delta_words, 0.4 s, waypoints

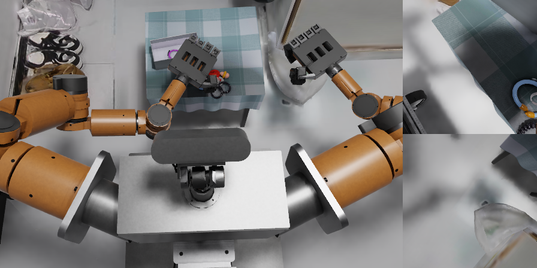R 323 1155 681, -8 99 8, -5 7 -100, 34, tips -96 -77 146, -93 -111 149, -68 -127 147, -37 -90 43, -19 -109 36. L 3 1193 668, -1 100 6, -12 -6 99, 77, tips -96 69 154, -121 148 153, -97 167 152, -37 90 43, -19 109 34. Camera 1279, -1 94 34, 100 1 0

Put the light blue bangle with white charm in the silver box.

R right 0 tipaway 0 close 1t500500500i500500500m500500500r500500500l500500500 L left 15 down 68 near 8 ccw 7 close 1t500501500i500500500m500500500r500500501l500500500
